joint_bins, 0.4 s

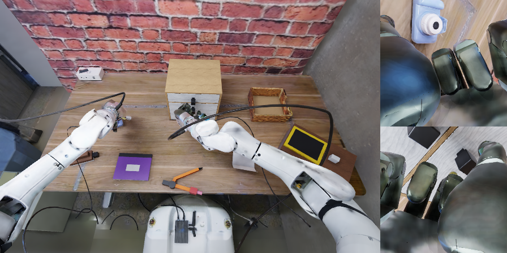R joints -6 -31 -70 -95 -112 30 22, 667 -7 125, 71 -35 -60, -28 -93 22, 47, tips 40 -134 242, 40 -192 243, 32 -140 150, 53 -143 143, 67 -149 120. L joints 22 57 51 -96 61 9 -44, 626 365 81, 2 41 -91, 100 -6 0, 74, tips -15 126 242, -16 215 239, 4 149 142, 22 154 133, 41 162 118. Camera 148 3 833, 52 0 -85, 1 -100 0

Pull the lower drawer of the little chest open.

129 129 127 132 127 127 126 94 129 124 127 129 133 127 128 128 128 128 128 128 128 128 128 128 128 128 128 128 128 128 195 128 128 128 128 128 128 128 128 128 128 128 128 128 128 128
